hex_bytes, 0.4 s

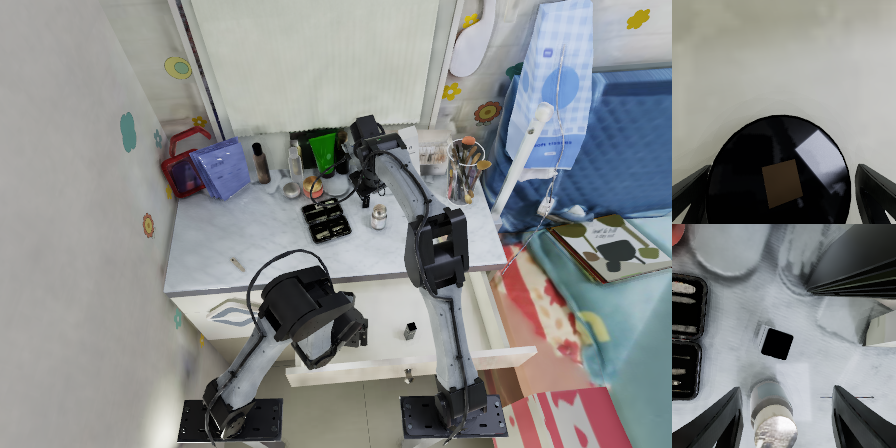R 76 807 657, 2 93 38, 87 -20 46, 54. L 15 1040 382, 30 76 58, 95 -23 -20, 86. Camera 924, -2 83 56, 100 2 0

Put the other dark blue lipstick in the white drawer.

82A7C29A47E078888E70D8FA84769F8027F67F9000
